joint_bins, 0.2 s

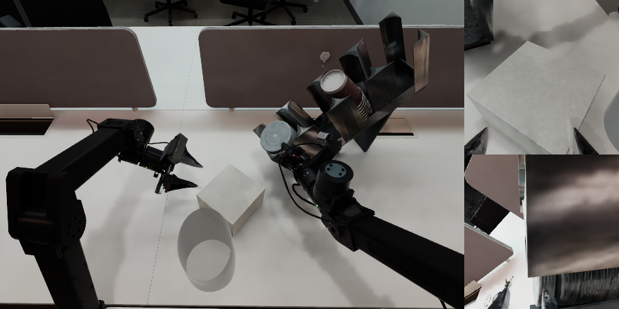R joints 23 79 39 33 4 51, 404 -134 209, 92 35 -16, 11 -63 -77, 24. L joints -6 114 91 -67 64 94, 359 108 149, -13 -90 -43, -99 14 0, 60. Camera -16 -3 733, 61 2 -80, 1 -100 -1

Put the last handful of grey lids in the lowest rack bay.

128 105 116 118 128 127 97 128 128 128 128 128 128 174
